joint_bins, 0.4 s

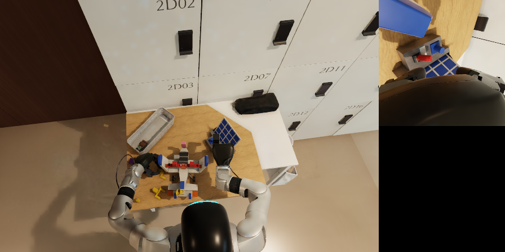R joints -51 -33 82 7 8 68 -66, 398 -113 123, 71 5 -70, 68 23 70, 45, tips -31 56 132, -31 108 127, -56 43 54. L joints -37 50 -54 32 -13 -2 -12, 321 154 45, -28 -58 -77, 95 -26 -15, 16, tips 6 73 128, 2 93 130, 43 42 58. Camera -32 39 1115, 47 -3 -88, -7 -100 0

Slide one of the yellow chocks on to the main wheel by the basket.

128 128 128 128 128 128 128 133 128 128 128 128 128 128 128 128 128 133 150 135 77 116 167 133 0 128 128 128 128 128 128 128 128 128
